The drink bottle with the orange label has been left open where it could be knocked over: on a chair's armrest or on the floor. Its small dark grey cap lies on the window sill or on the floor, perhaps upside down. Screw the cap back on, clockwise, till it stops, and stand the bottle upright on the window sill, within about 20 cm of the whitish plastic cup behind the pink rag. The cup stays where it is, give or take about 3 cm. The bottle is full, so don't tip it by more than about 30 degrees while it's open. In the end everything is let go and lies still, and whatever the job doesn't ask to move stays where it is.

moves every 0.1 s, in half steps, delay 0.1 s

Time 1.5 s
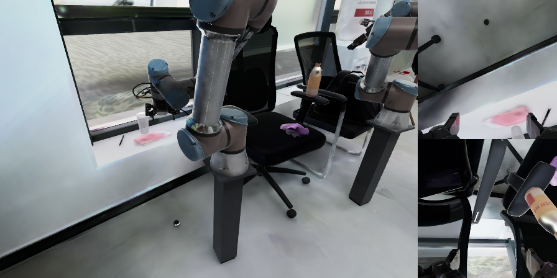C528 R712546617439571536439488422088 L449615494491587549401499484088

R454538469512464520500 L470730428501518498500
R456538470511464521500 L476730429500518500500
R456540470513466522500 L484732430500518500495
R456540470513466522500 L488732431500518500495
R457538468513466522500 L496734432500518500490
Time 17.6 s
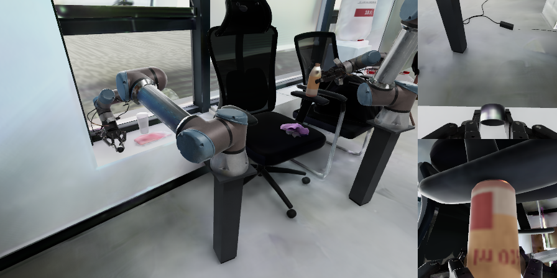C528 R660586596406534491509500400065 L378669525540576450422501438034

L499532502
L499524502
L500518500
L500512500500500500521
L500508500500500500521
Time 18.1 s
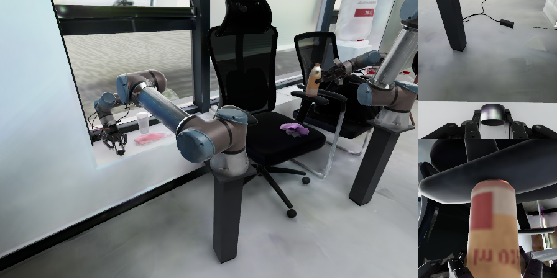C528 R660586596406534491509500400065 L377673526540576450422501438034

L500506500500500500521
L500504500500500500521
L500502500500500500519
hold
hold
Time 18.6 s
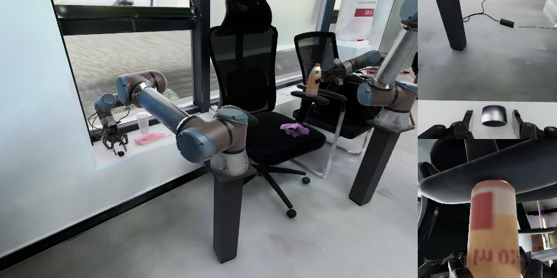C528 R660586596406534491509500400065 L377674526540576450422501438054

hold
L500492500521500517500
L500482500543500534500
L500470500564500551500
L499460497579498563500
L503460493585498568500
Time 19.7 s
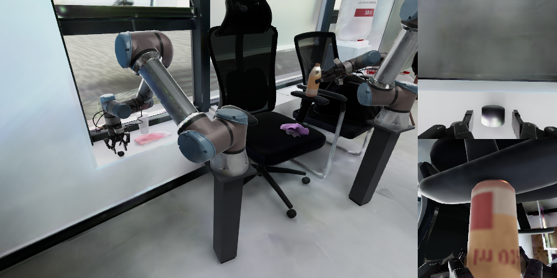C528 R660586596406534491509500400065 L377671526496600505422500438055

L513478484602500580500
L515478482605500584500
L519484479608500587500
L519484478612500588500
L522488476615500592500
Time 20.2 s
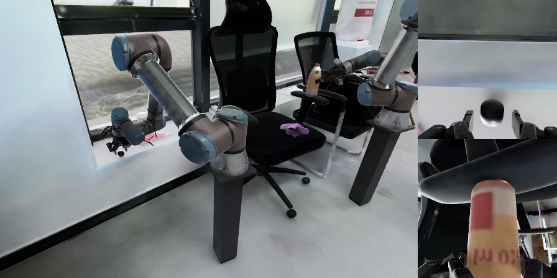C528 R660586596406534491509500400065 L377670525466584543422501437055

L525490475618500595500
L525496473621500598500
L527500474622500599500
L522506483609502590500
L519514490592502577500
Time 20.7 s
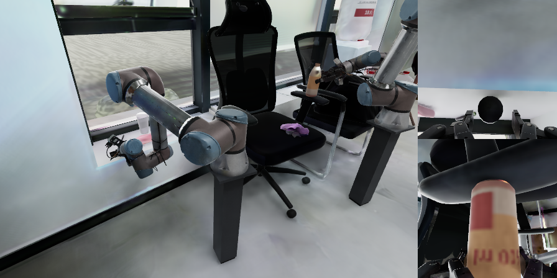C528 R660586596406534491509500400065 L375670526442538572422501437055

L517516496568502557493
L509516504543502534493
L502510505523500518487
L500506506510500508487
L498502506505500504460
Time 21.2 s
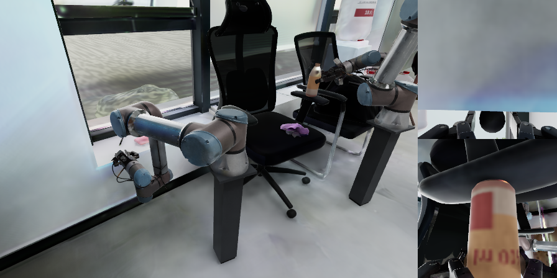C528 R660586596406534491509500400065 L376672526438501578422501438048

L499500504502500501460
L499500502500500500460
L499500502500500500460
L499500502500500500466
L500500500500500500466
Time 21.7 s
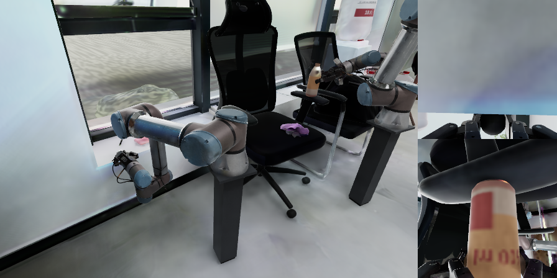C528 R660586596406534491509500400065 L376672526438500578422500438034

R500492500 L501478498497500497466
R500484500 L503456497491500495490
R500476500 L505426493487500490490
R499470502 L505400491484500487490
R499466502 L515368489475500482490
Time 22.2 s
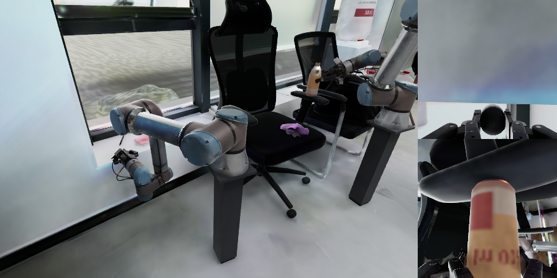C528 R660584595406534491509500400065 L377667526438505578422500438034

R499462502 L525342484469500475490
R499460502 L546318481457500466490
R499458502 L568302479448502458490
R500454500 L589294476441502453490
R500452500 L603290473436502449490
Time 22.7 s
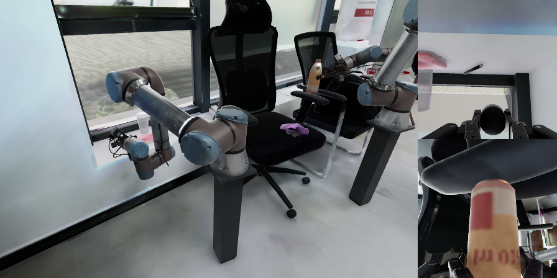C528 R660579596406534491509500400065 L381642525441531574422501438034

R499448497 L615292470432500448490
R495444496 L622294468430500447490
R487442489 L629302466430500447490
R489454489 L609346469446500457490
R483454483 L615344470444500457490
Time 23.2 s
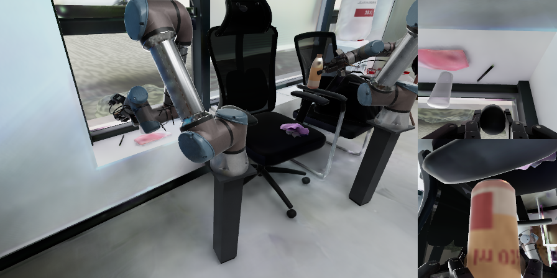C528 R659571595407534491509500400065 L396613523454567558422501438034

R486466486 L594378472455500466490
R477470476 L612370473454502465490
R466472465 L626360474451504461490
R456478453 L651352475456514470490
R449484444 L670346476463524479490
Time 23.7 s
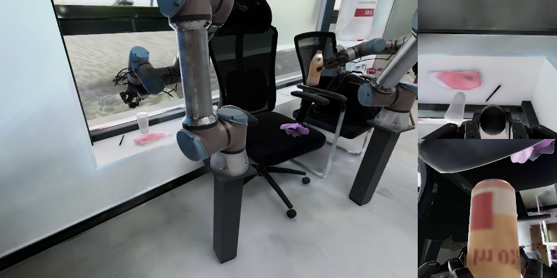C528 R656566591407535491509500400065 L412594519470587539421500438034

R445490438 L690352475472534489490
R442494434499502502490 L700362477478540496490
R441496432 L710376479483542500490
R441496432 L716388479485542501490
R441496432 L718398480485542501490
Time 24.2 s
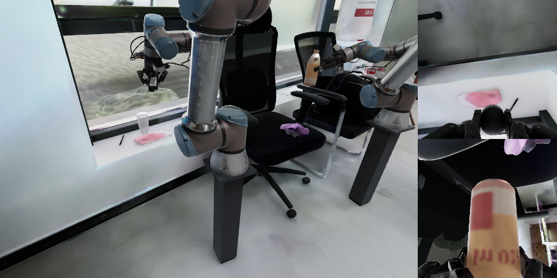C528 R647566582406534492509500400065 L442572517480593531411497454034

R441498430 L721404479485542501490
R441498430 L722408481485542501490
R441498430500502500490 L722408486487542501490
R441498432 L723412490487542501490
R441498432 L723416494487542501490
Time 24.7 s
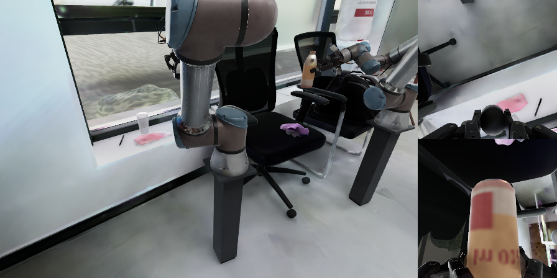C528 R638565572406535492508500400065 L475558515487595528403494475034

R441498432 L725420500487542501490
R441498432 L727422507487544501490
R440498434 L729426514487544501490
R440498434 L728430520487544501490
R441498436499502502490 L729436529485544501490
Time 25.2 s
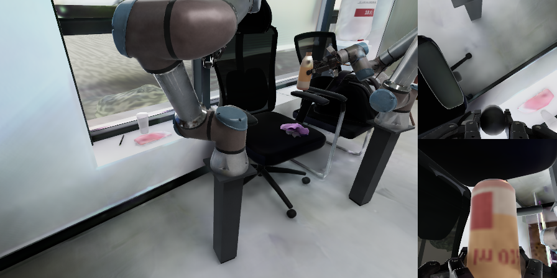C528 R629566562407535493508500400065 L510547517492597523400492498034

R443496437 L731440536485544501490
R447496443 L730446544485542501490
R452496447 L732450549485542501490
R456498453 L731456558486542499490
R461498457 L731460562486542499490
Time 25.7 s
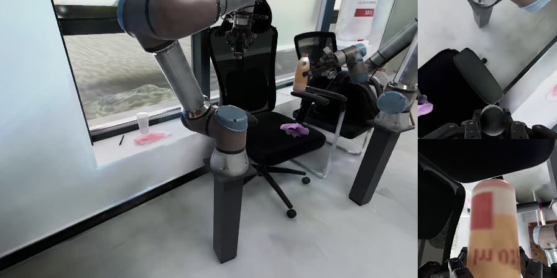C528 R621566553406535493507500400065 L544538524496599517402493521034

R465498463 L730466570486542499490
R468498466 L729470574485544501490
R471498469 L728472580485544501490
R473498470 L728474582487542501490
R476498473500502500490 L725476583487542501490
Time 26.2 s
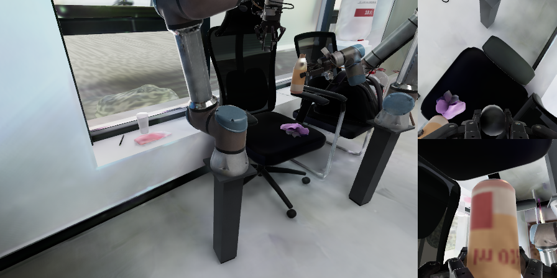C528 R617566548406534494507500400065 L578533535499600509409495542034

R477498476 L721476582487542499490
R478498479 L699480573487538499490
R480498479 L678482567487534499490
R481496482 L646486555489528500490
R483496483 L620488545492522499490
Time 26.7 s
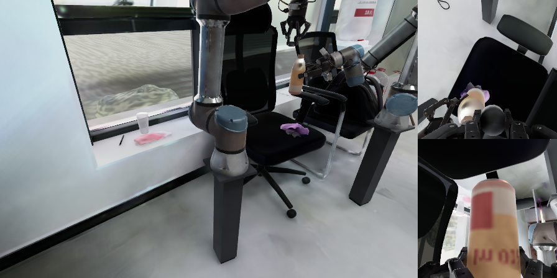C528 R613566544406535494506500400065 L608530546500600503420498559034

R483498483 L596490535494518500490
R485498483 L579492529496514500490
R488498487 L555494519496510499490
R492498493 L534496511498506499490
R495498496 L519498507
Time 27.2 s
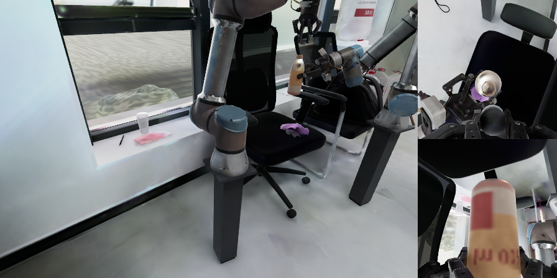C528 R611566542406535494506500400065 L620528551500600500424500566034

R496498499 L509500504
L506500502
hold
hold
hold
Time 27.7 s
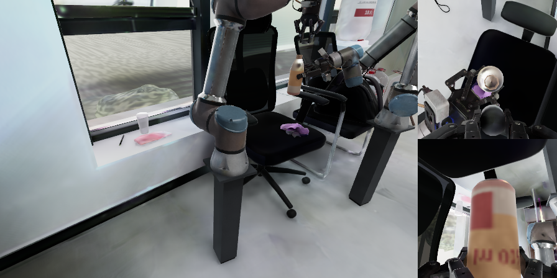C528 R611566542406535494506500400065 L622528552500600500425500566034

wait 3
L484512485500492500490
L472526472499484502490
L460536459499476502490
L451542449500470500490
L457546455500472500490
L465548463500478500490
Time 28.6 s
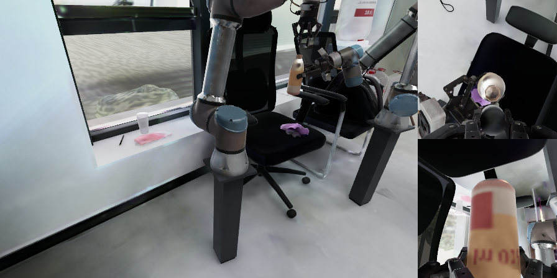C528 R611565542406534494506500400065 L617533547500600500419500558034

L477544476500484500490
L486538486500492500490
L492530493
L495522496
L497518497
